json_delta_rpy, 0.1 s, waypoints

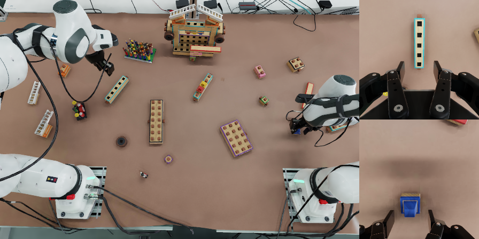R 240 -512 30, -26 0 -97, -7 -100 2, 56. L 464 401 208, 0 0 -100, -51 -86 1, 50. Camera -49 58 1044, 33 1 -95, 1 -100 -1

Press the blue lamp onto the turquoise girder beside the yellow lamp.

{"right": {"position": {"x": 6.0, "y": 1.2, "z": -11.9}, "rotation": {"roll": 0.7, "pitch": 0.6, "yaw": 0.3}, "grip": 0.63}, "left": {"position": {"x": -0.5, "y": 0.4, "z": 0.4}, "rotation": {"roll": 0.4, "pitch": 0.0, "yaw": 0.0}}}
